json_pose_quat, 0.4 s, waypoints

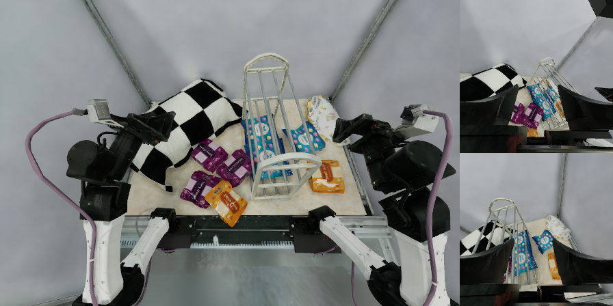R 203 -311 445, 99 -14 -3, -14 -96 -24, 91. L 224 227 479, 92 -35 18, -40 -81 44, 90. Camera -115 17 856, 49 4 -87, 0 -100 -4
{"right": {"position": [0.203, -0.311, 0.445], "rotation": [0.037, -0.704, 0.135, -0.696], "gripper": 0.091}, "left": {"position": [0.224, 0.227, 0.479], "rotation": [0.308, 0.638, 0.030, 0.705], "gripper": 0.090}}

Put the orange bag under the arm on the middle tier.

{"right": {"position": [0.197, -0.313, 0.405], "rotation": [0.088, -0.735, 0.183, -0.647]}}
